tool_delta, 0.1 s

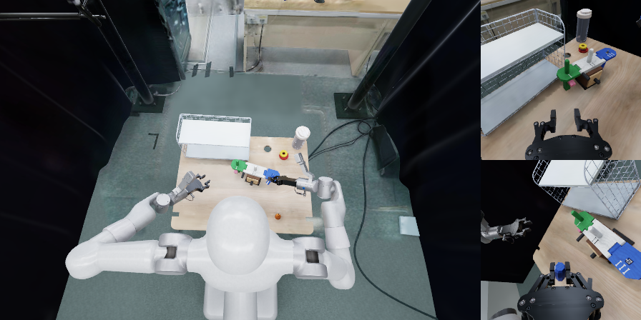R 147 1153 378, -86 41 31, 52 69 51, 16. L -188 1199 386, 64 47 60, 68 0 -73, 31. Camera 1415, -1 92 38, 100 1 0

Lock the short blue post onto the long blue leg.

R504502494491501508484 L500500500500500500501
